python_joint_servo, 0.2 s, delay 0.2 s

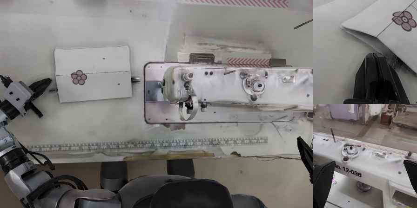R joints 26 -64 -110 -24 79 80 54, 170 -272 308, 87 40 -28, 41 -91 -3, 82. L joints -10 52 22 35 -25 -7 -78, 259 302 17, 66 -64 -41, -69 -72 1, 0. Camera 207 118 752, 1 -15 -99, 5 -99 15
right.servo_j([0.451, -1.116, -1.926, -0.419, 1.376, 1.404, 0.943])
right.gripper.move(0.082)
left.servo_j([-0.179, 0.906, 0.382, 0.618, -0.444, -0.125, -1.362])
left.gripper.move(0.000)

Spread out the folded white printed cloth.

left.servo_j([-0.213, 0.896, 0.357, 0.630, -0.429, -0.125, -1.352])
